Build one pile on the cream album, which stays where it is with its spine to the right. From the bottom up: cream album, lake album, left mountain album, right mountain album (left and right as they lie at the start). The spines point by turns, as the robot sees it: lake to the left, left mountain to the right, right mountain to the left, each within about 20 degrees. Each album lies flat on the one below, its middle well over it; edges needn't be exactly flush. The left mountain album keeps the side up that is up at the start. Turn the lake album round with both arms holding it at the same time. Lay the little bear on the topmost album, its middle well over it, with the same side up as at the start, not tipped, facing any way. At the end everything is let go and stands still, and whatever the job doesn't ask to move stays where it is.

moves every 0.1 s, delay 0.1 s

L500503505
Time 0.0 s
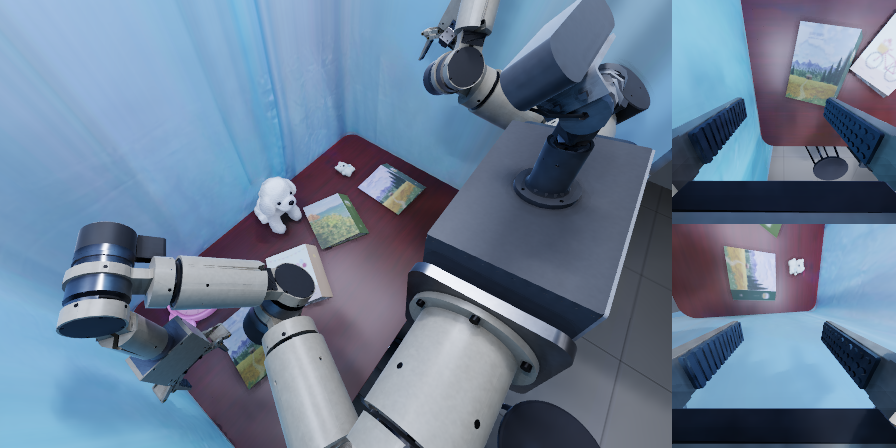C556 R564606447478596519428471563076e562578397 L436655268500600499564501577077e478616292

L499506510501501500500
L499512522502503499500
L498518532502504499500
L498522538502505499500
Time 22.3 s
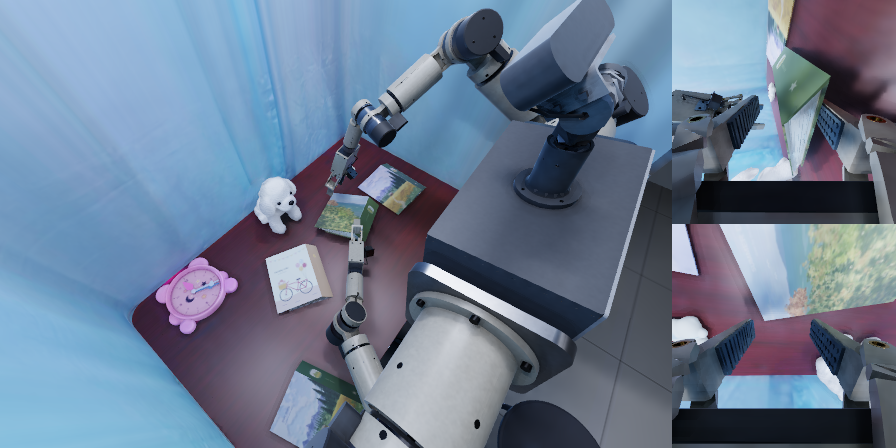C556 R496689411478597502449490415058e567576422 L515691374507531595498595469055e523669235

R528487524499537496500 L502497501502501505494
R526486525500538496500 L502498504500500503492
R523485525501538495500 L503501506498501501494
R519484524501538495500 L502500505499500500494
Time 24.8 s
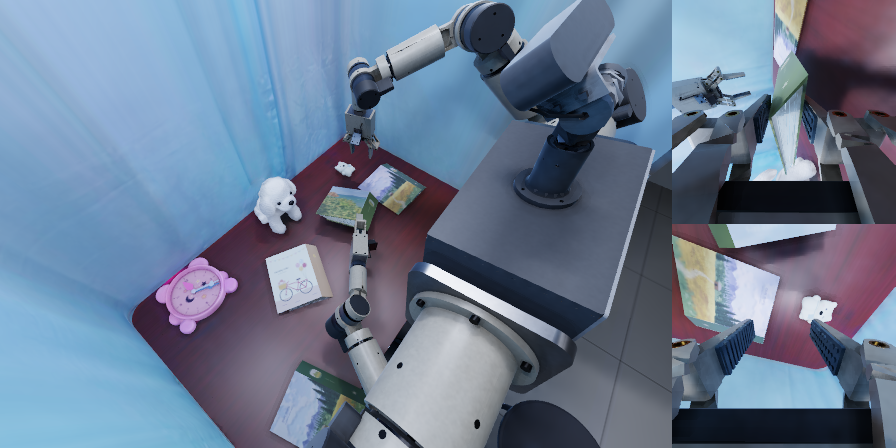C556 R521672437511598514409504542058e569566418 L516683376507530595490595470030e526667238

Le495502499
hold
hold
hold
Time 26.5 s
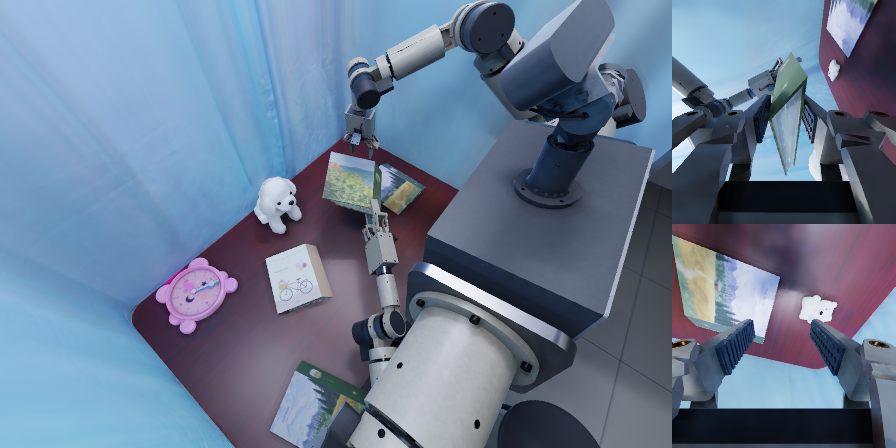C556 R521672437511598514409504542058e569566418 L523655370490492599469595505030e521670228

L504472492518502503490
L502476491519503503490
L499479489519505504490
L495484488517507504490
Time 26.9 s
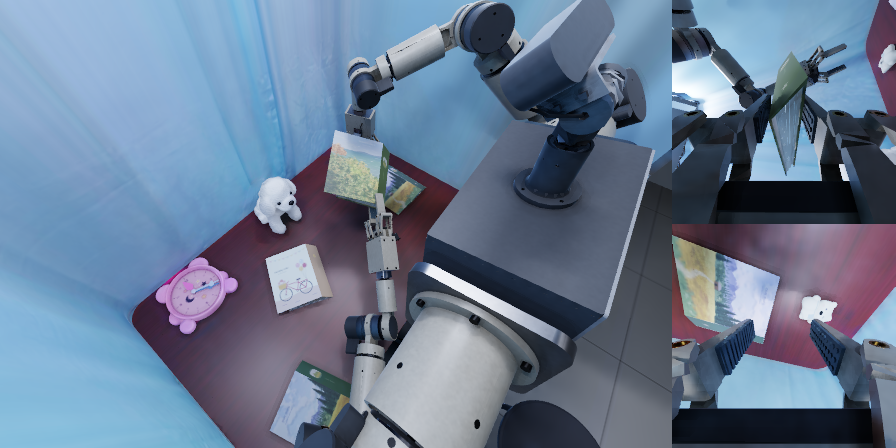C556 R521672437511598514409504542058e569566418 L524643366494463593466588533030e504673232

L491488487517508504490e471497510
L491491488515507504490e482497508
L491493490512506503490
L495496494508505502490
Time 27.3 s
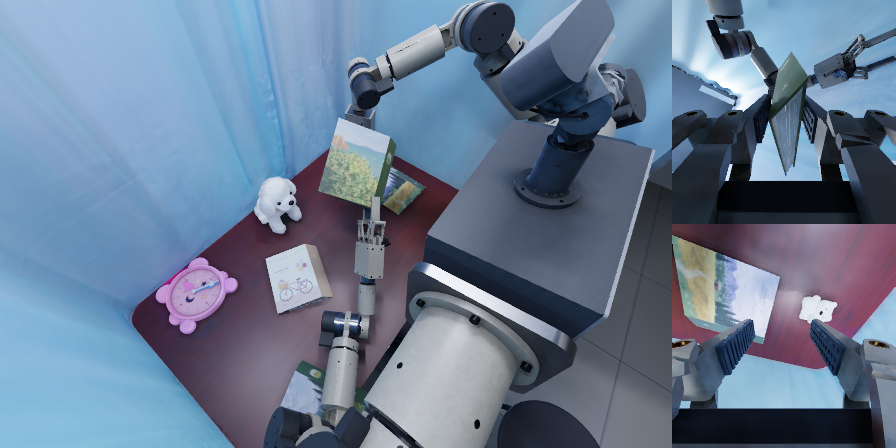C556 R521672437511598514409504542058e569566418 L520637360506441581467575557030e492672236

L497498497504503501490
L498499498e506501498
Le509502497
hold
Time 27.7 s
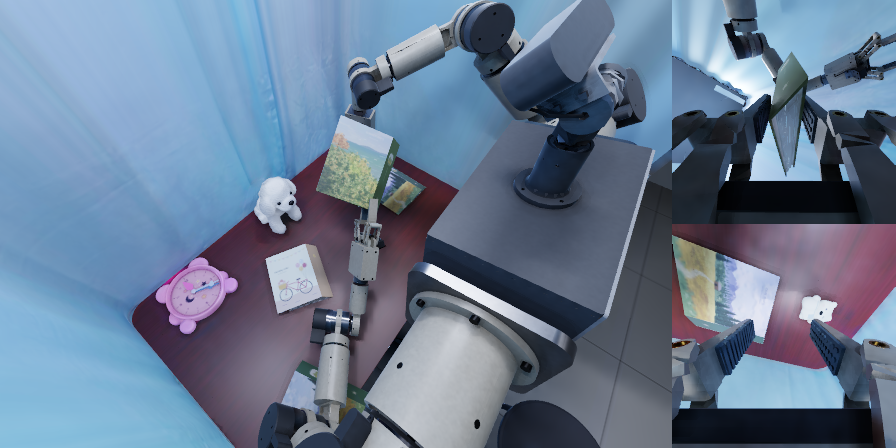C556 R521672437511598514409504542058e569566418 L519636358511437577468571563030e489671238

hold
hold
hold
hold
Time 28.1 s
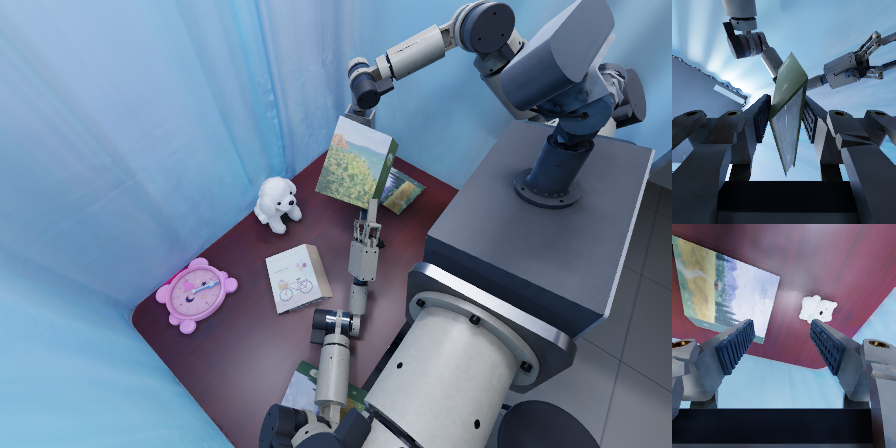C556 R521672437511598514409504542058e569566419 L519636358510437577468571563030e490671238

hold
R501500500e500500501
R505500501499503499500e501500501
R510499501498506498500e500500500
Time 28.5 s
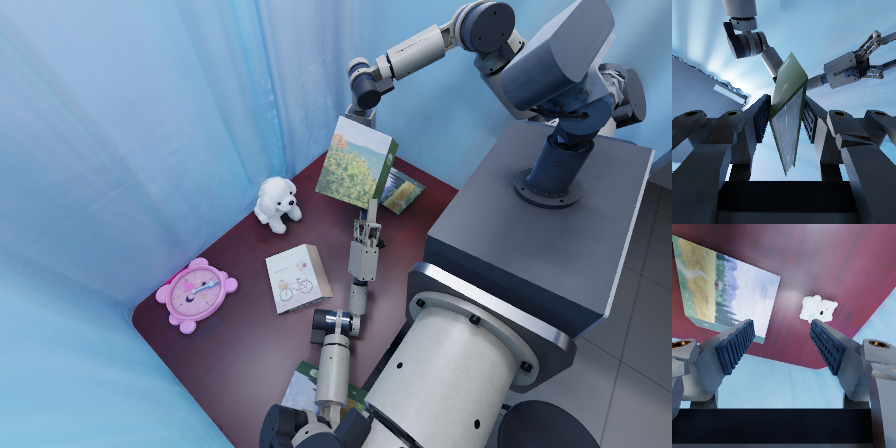C556 R521673437512598513410505543058e569566419 L519636358510437577468571563030e490671238

R515499501498508497500e500499500
R518499502497510495500e500500499
R520498501496512495500e500501499
R521496498496514495500e502498500
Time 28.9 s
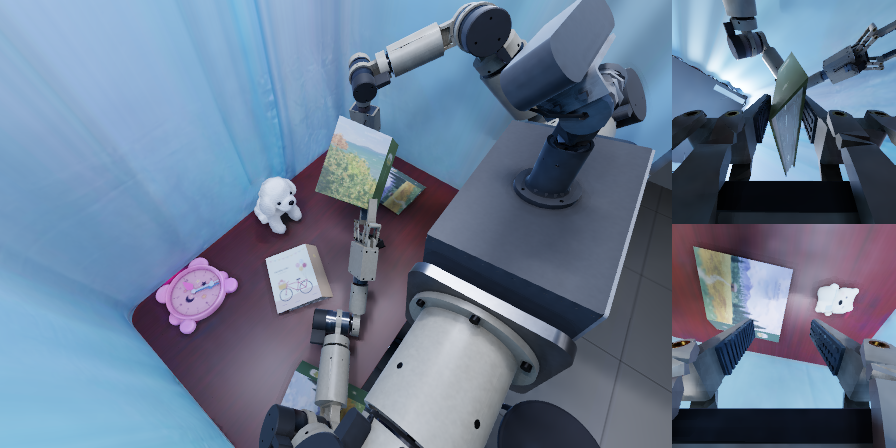C556 R528672437519598506417512554058e569566418 L519636358510437577468571563030e490671238

R522494497495516495500e501498500
R521493494494517495500e501498499
R519490492493517495500e501498499
R516487489492518496500e501498499
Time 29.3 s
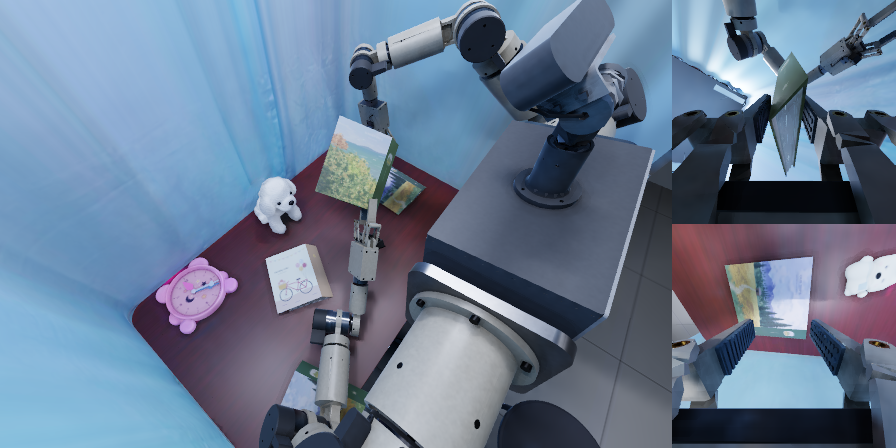C556 R538669434527596492434524571058e570565418 L519636358510437577468571563030e490671238

R512485487492519496500e501497498
R507482485492518497500e501498498
R502480484491518499500e502496497
R498477484490517500500e501497497
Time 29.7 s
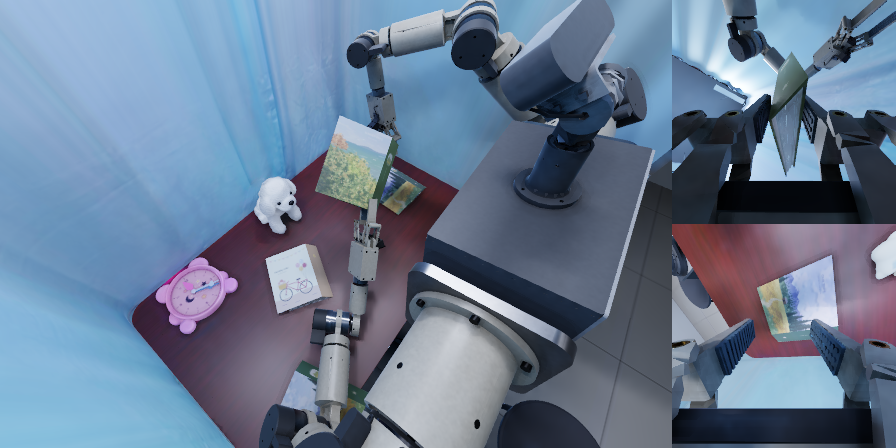C556 R542662427526592471458538583058e570564417 L519636358510437577468571563030e490671238

R494475483490516501500e501498497
R490473483490515502500e501497496
R487469483490513503500e501498496
R485468484491511504500e500498496
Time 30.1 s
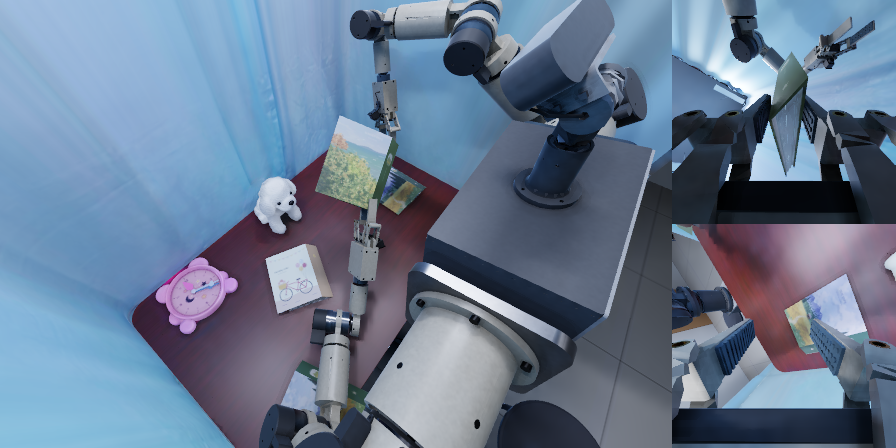C556 R538649419514586451477551583058e571563416 L519636358510437577468571563030e490671238

R483467485491509504500e500498496
R484467486491507505500e500499497
R485467486492506506500e500498495
R486466486493504506500e500498495
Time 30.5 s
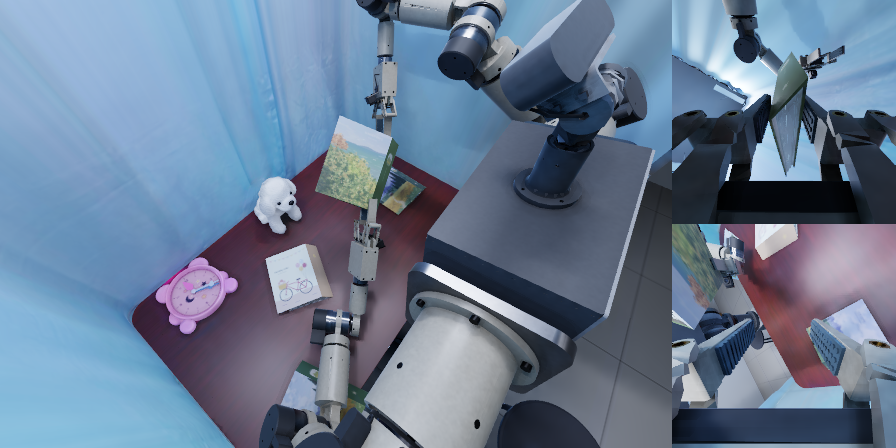C556 R532636412503579439483561578058e571562414 L519636358510437577468571563030e490671238

R487466486493502506500e500499496
R490469487494501506500e500500496
R492471487494500506500e500499495
R494474489495499505500e500500497
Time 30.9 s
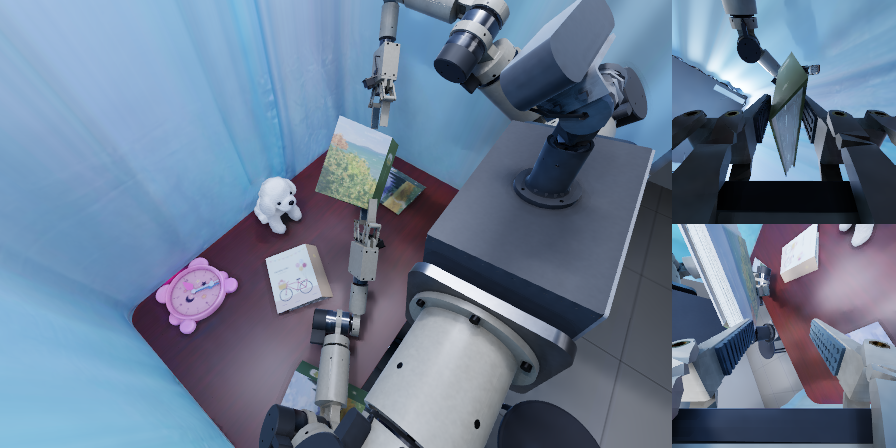C556 R526620405492570429478568570058e571562411 L519636358510437577468571563030e490671238

R496476489496499504500e499500496
R498479490497498504500e499499495
R499482491498498503500e500499496
R500486492498498502500e500499497
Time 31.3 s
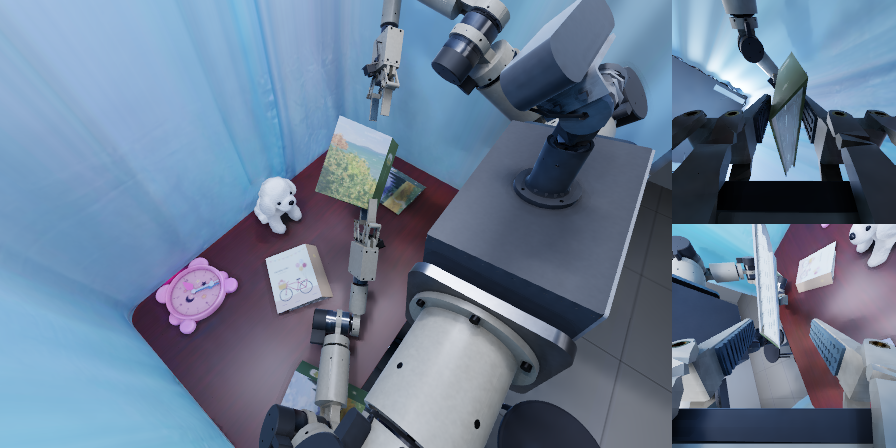C556 R524609399490565425472570565058e571562410 L519636358510437577468571563030e490671238

R500489493498498502500e500500498
R500492496499499502500e500500498
R500496498e500500499
Re500500500
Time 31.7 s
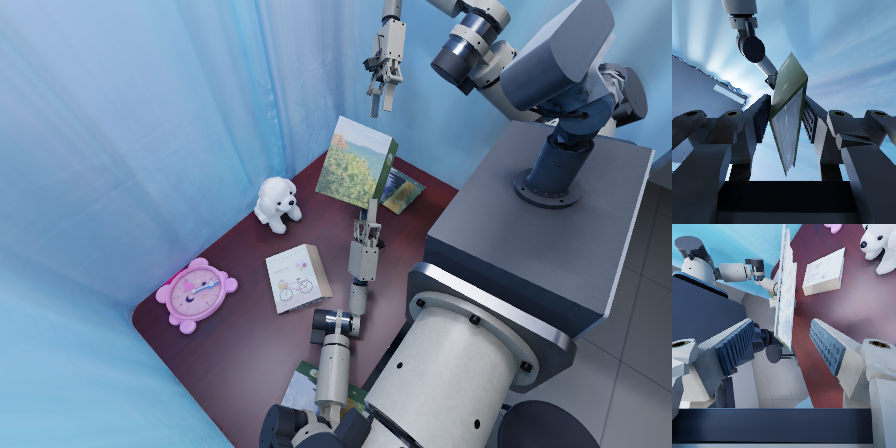C556 R524605397490563423468571563058e570561409 L519636358510437577468571563030e490671238

hold
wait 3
R499504496500500500495
R498509492500500500495
R497513487500500500491
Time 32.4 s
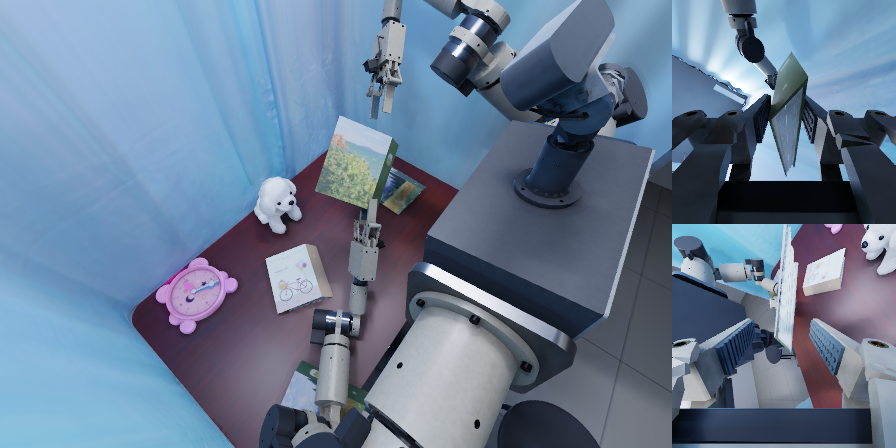C556 R524606396490564423468571563056e570562407 L519636358510437577468571563030e490671238

R497516484500500500494
R498515484500499500490
R498512485500500500493
R498509488500500500493e499497488
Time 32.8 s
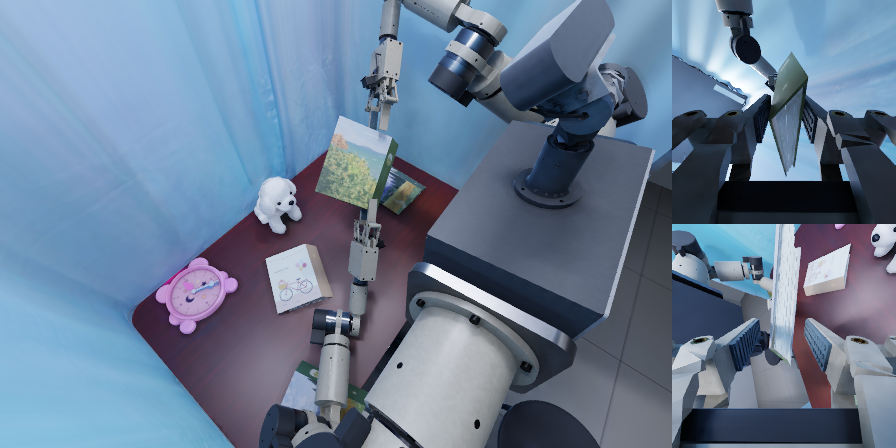C556 R523612389490563423468571563045e567563399 L519636358510437577468571563030e490671238

R499506492e502491495
R500502495500500500482
R500500499500500500483
R500500500500500500489
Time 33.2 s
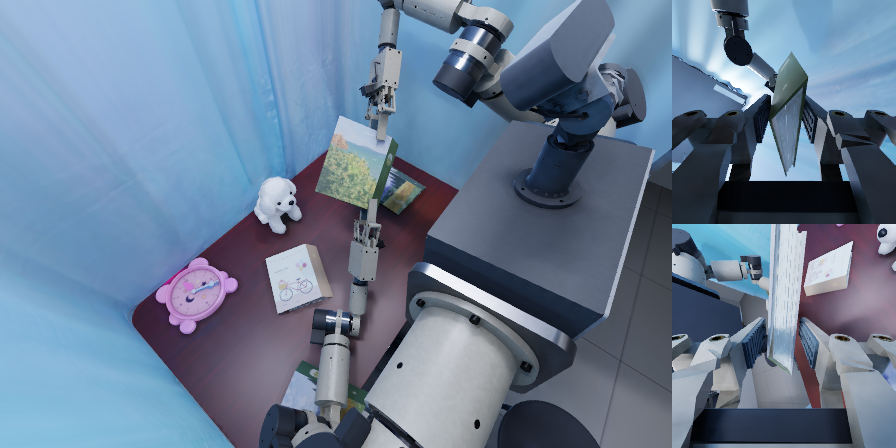C556 R522614386490564423468571563032e567561396 L519636358510437577468571563030e490671238

hold
hold
hold
R500500500500500500481
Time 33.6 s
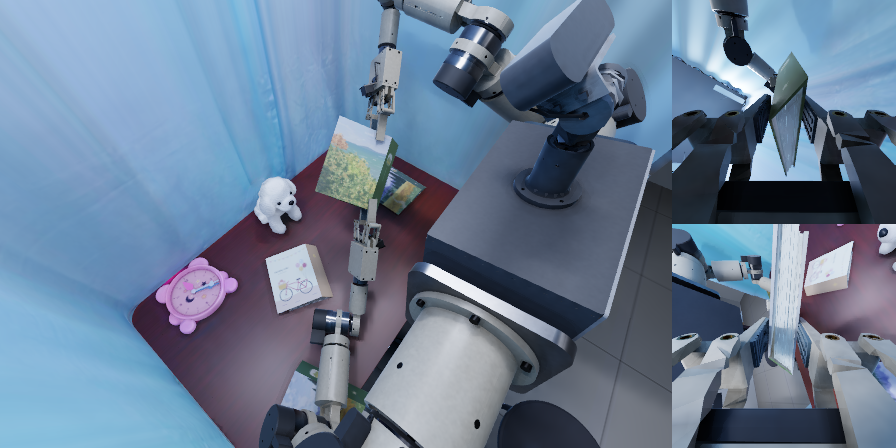C556 R522614386490564423468571563028e567561396 L519636358510437577468571562030e490671238

hold
hold
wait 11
R500500500501495506490 L500500500501495506490
R500500500501490512490 L500500500502490512490
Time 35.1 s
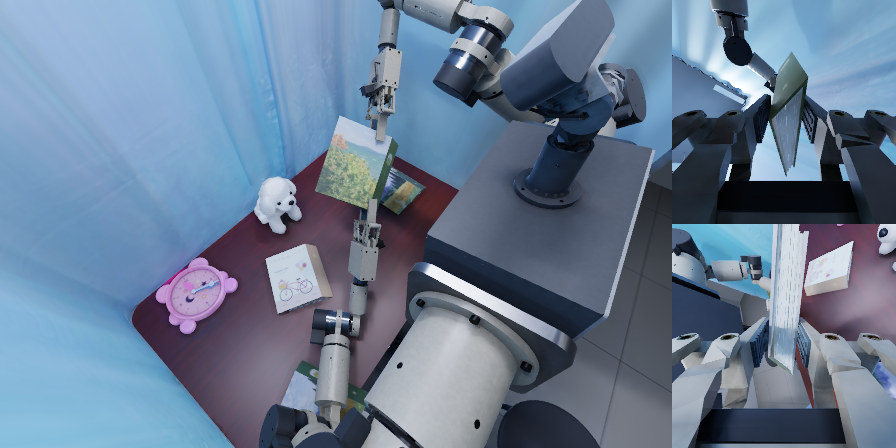C556 R522614386490564423466570563028e567561396 L519636358510437577465570562030e491671238

R500500500502487515490 L500500500502488515490
R500500500502486517490 L500500500502486517490e517503494
R500500500502484520490 L500500500503484519490e520503494
R500500500503482522490e503494502 L499500500503482521490
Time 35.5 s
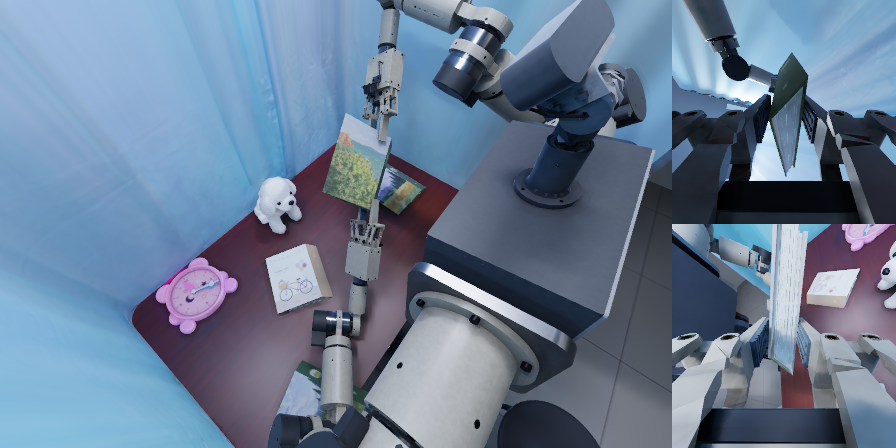C556 R522614386490563423437556554027e567561397 L519636358511437577437556554030e495672236

R500500500503481524490e503493502 L500499500503480524490
R500499499503479525490 L500499500503479525490
R500500500504478526490 L499500500503478526490
R500500500503477528490 L499500500504477528490
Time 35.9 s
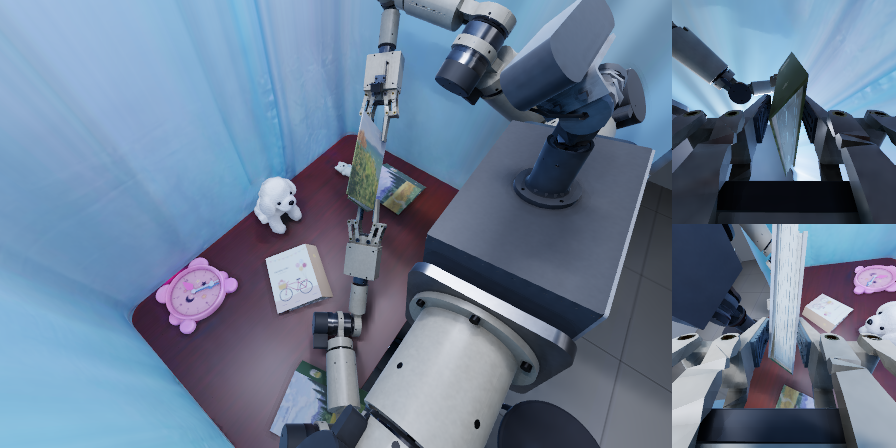C556 R522614386490563423408523531027e568560397 L519636358511437577408523531030e500672235

R500500500503477529490 L500500500504477529490
R500500500504476530490 L500500501504476529490
R500500500504475530490e503494503 L500500500504475530490
R500500500504475530490e504493504 L499500500504475530490
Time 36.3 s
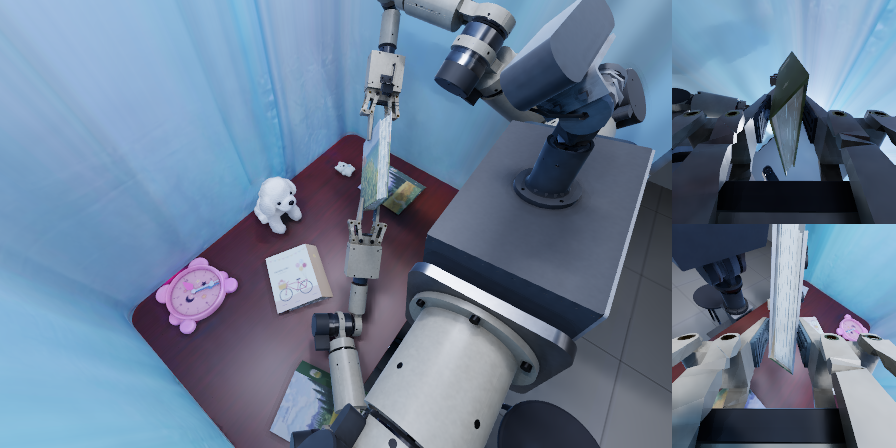C556 R522615386490563423403477494027e568560397 L519636358511437577403476494030e505672234

R500499499503475530490 L499500500504475530490
R500500499504475530490 L499500500504475530490
R500500500504476529490 L499500500504476528490
R500500500503477528490 L499500501503477527490
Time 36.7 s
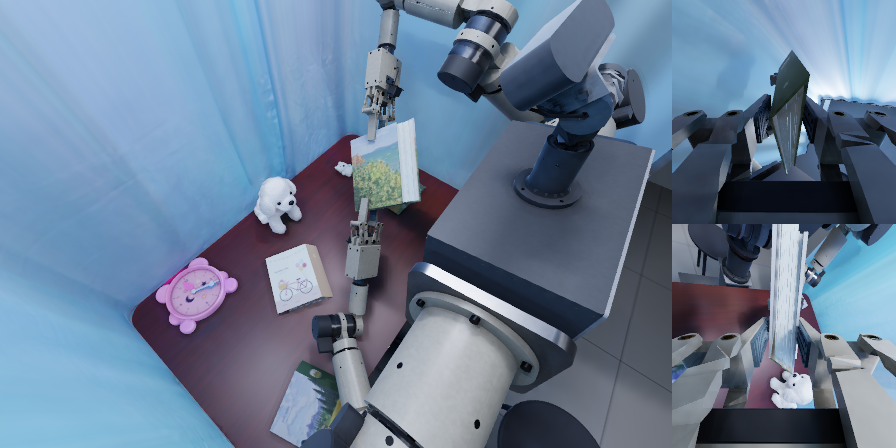C556 R522614386490563423429441462027e569558398 L520636358511437577429440462030e510672234

R500500500503478527490 L499500501503478526490
R500500500503479526490e504493503 L499500500504478526490
R501500500503481524490e504492504 L498500500503480524490
R501498499503482522490 L498499500503482522490
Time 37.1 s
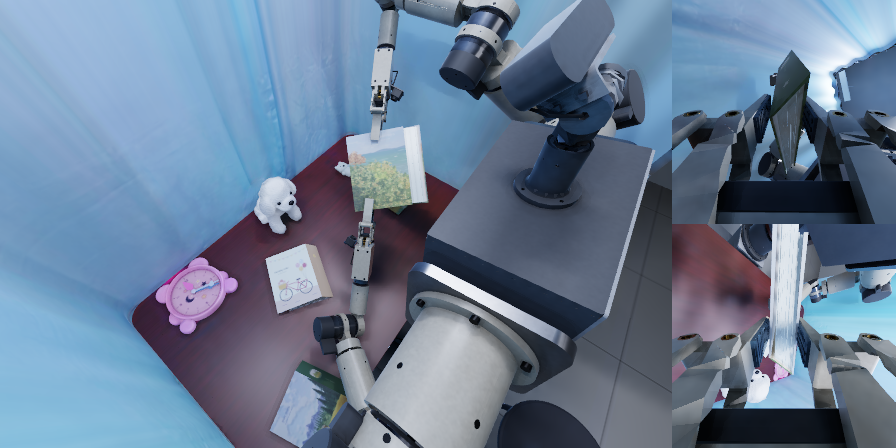C556 R522615386490562423483422440027e569557399 L520637359510438578483422440030e515671234

R500500499503484519490 L499500500503484519490
R500500500502485518490 L499500500502485517490
R500500500502487515490 L499499500502487515490
R500500500502489513490e504493505 L499499500502489514490
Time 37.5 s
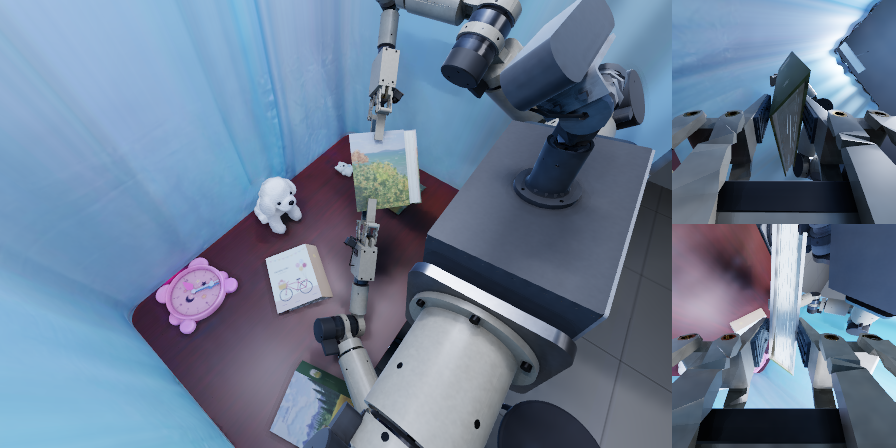C556 R522614386490563423518425437027e570557399 L519636359510438578518424437030e518670234

R501500500501494507490e504493505 L500500500501494507490
hold
hold
hold
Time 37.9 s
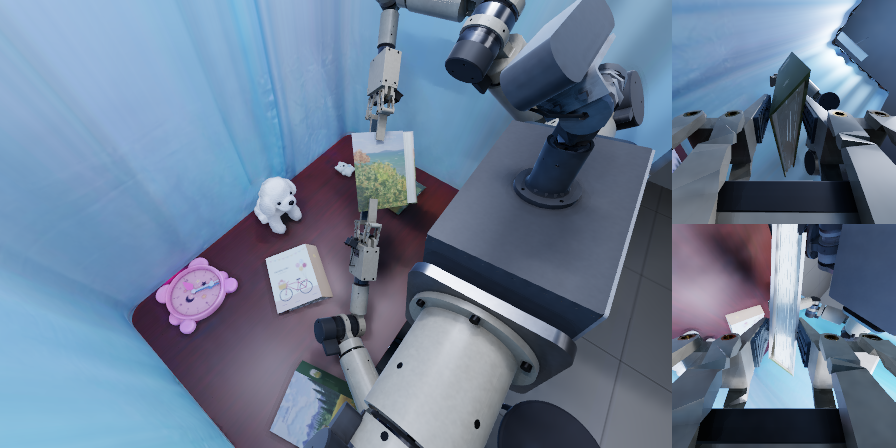C556 R522614386490563423532429438027e571555401 L519636359510438578532428438030e520670235

hold
R500500500499500500514
R500500500499500500513
R500500500500500500511
hold
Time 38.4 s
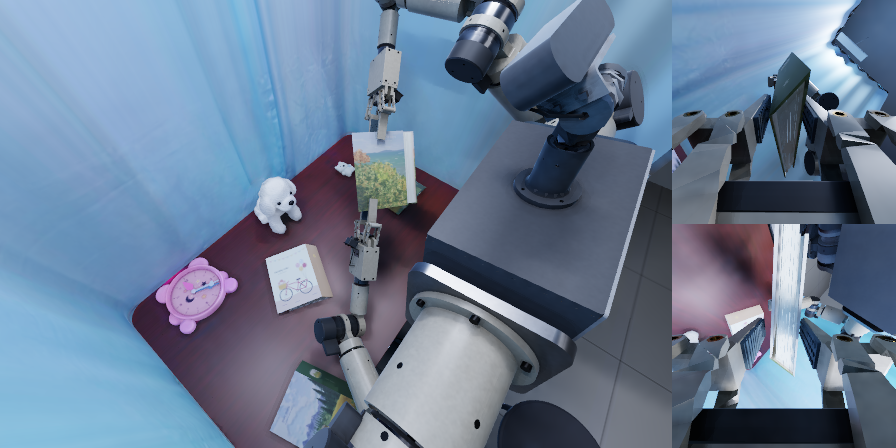C556 R522614386491562422533428438038e571555401 L519636358510438578532428438030e520670235

hold
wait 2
R500496505500500500508
R501492510500500500508
R502487516500500500520
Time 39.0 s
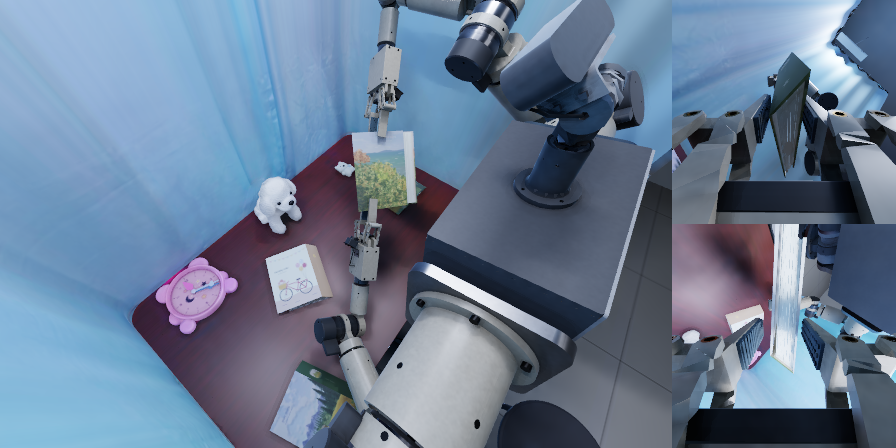C556 R522613388491562422533428438043e571555403 L519636359510438578532428438030e520670235

R503483521500500500516
R502486518500500500519
R501490513500501500510
R501495506500501500506e506497510
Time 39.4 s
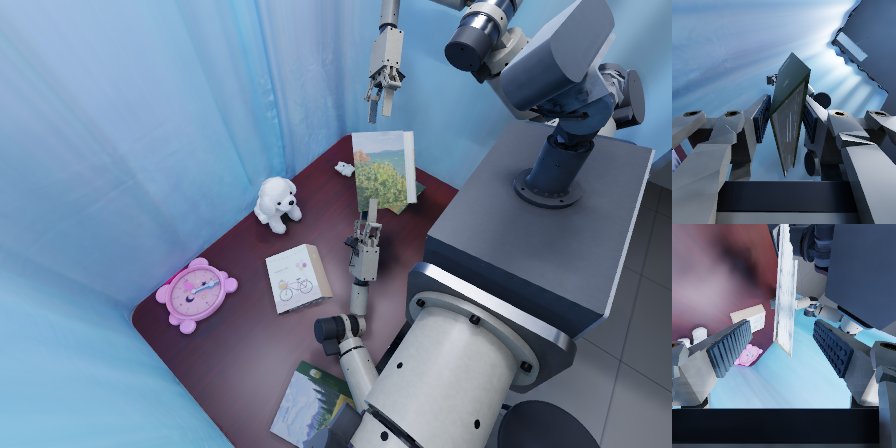C556 R523607395491563423532428438065e574555410 L519636359510438578532428438030e520670235

Re504497505
hold
hold
hold
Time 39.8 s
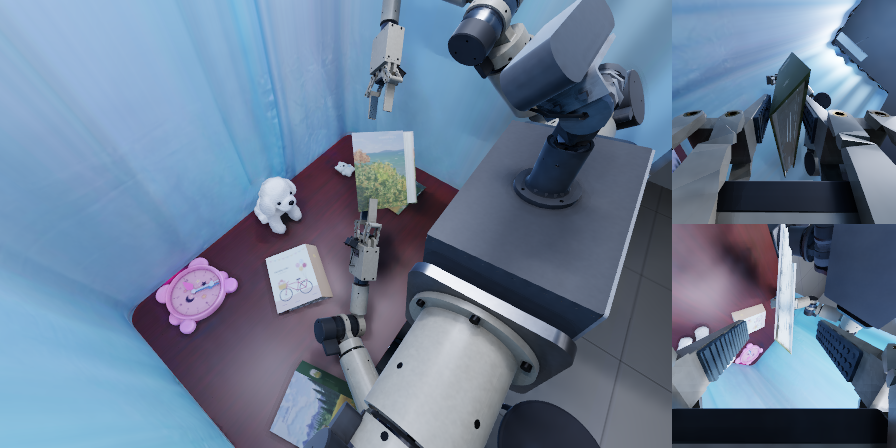C556 R523606396490563423532428438068e575554412 L519636359510438578532428438030e520670234

L497502497499499499490
L494505495497497498490
L487511489493495494490
L482516483490493490490
L478521478487490488490
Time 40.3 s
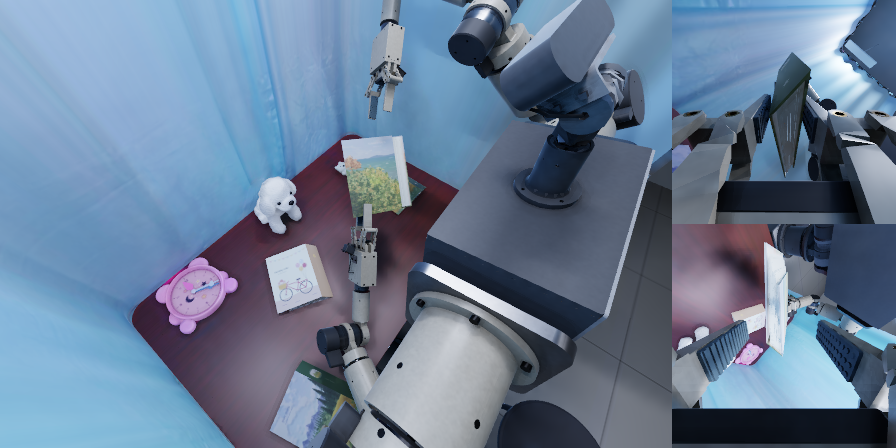C556 R523606396490563423532428438068e575554412 L515640355501444583531421446030e524669227

L474525475485489486490
L474526473485489485490
L474525473486489486490
L475525474487489487490
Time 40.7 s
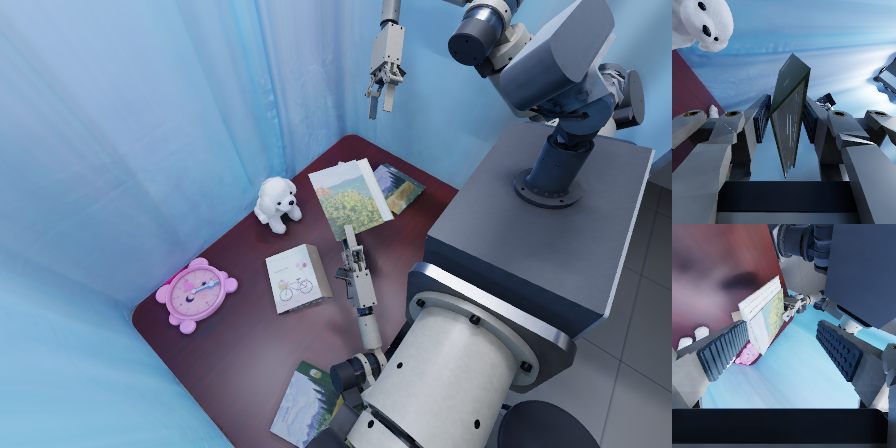C556 R523606396490563423532428438068e575554412 L503650344476466591519407470030e536663211

L476525476487489487490
L477525477488489487490
L478524477490489488490
L479525478490489489490
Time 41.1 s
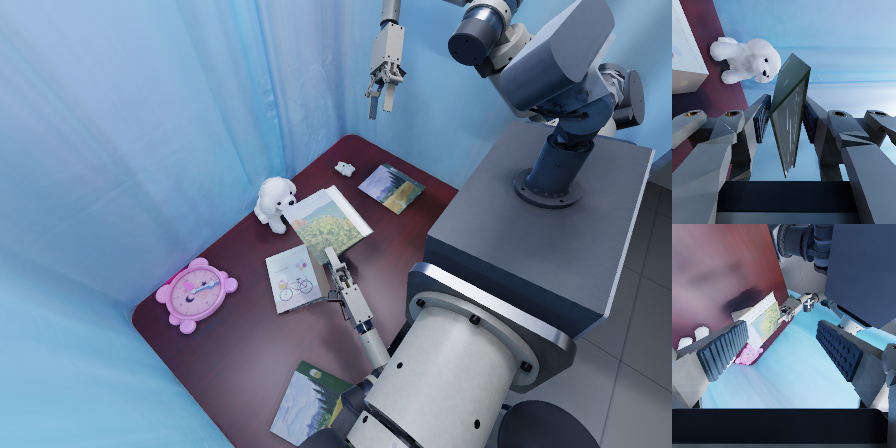C556 R523606396490563423532428438068e575554412 L492662334455490589503400491030e546655203

L480525479489489489490
L479524479490489488490
L479524479490489489490
L482521481491490491490
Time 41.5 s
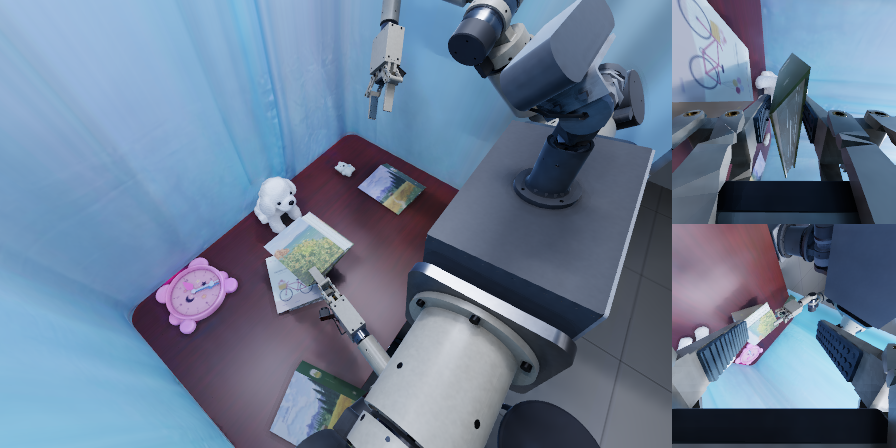C556 R523606396490563423532428438068e575554412 L482673324441513580486401506030e554648203

L485517484493491492490
L489512490495494494490
L494506495498497497490
L497502498
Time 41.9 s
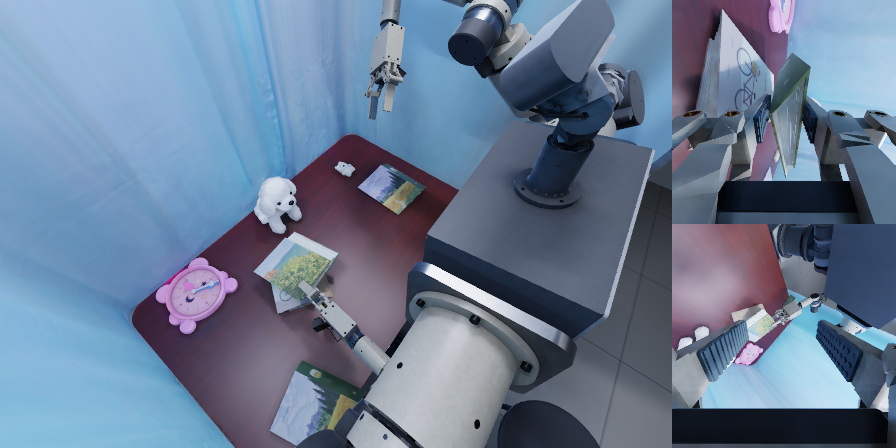C556 R523606396490563423532428438068e575554412 L477680318435527571475404514030e559645206

hold
hold
hold
L500503500499500499490
L500506501
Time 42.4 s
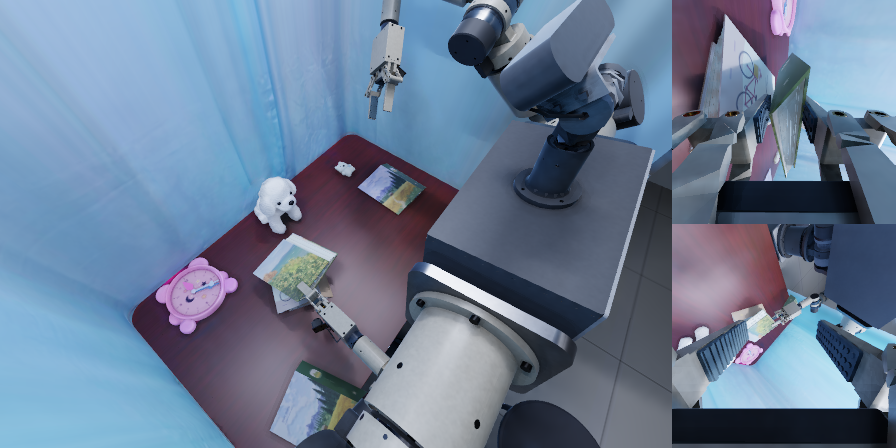C556 R523606396490563423532428438068e575554412 L476680318434528570474405514030e559645207

L500509502498500498490
L499512501498499498490
L500507501
L500505500
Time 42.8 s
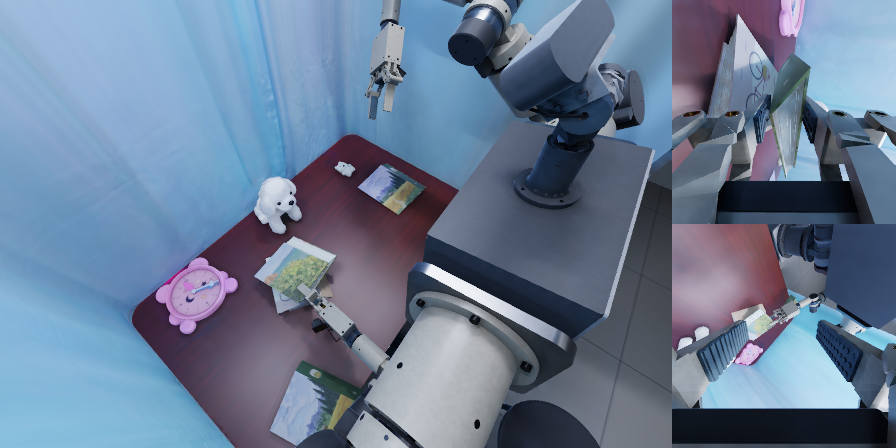C556 R523606396490563423532428438068e575554412 L476684319435531569472405516030e559645208

L500502500500500500514
L500500500500500500505
hold
hold
